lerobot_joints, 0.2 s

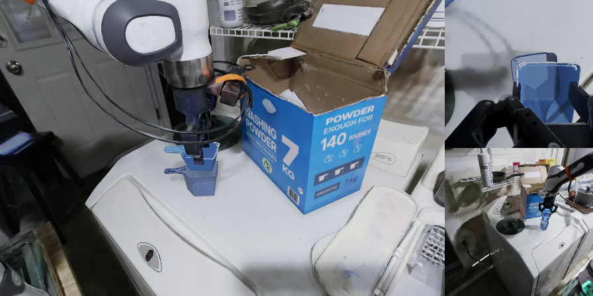R joints 6 -11 -15 -141 -3 131 -134, 453 -70 118, 1 2 -100, -79 -61 -2, 57. Camera 197 -455 441, 52 64 -57, 73 -68 -9
{"j1.pos": 6.5, "j2.pos": -10.8, "j3.pos": -15.4, "j4.pos": -140.9, "j5.pos": -3.1, "j6.pos": 130.9, "j7.pos": -133.6, "grip.pos": 65}

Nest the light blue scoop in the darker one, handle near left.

{"j1.pos": 7.2, "j2.pos": -10.9, "j3.pos": -15.2, "j4.pos": -140.8, "j5.pos": -4.5, "j6.pos": 130.4, "j7.pos": -138.4, "grip.pos": 19}
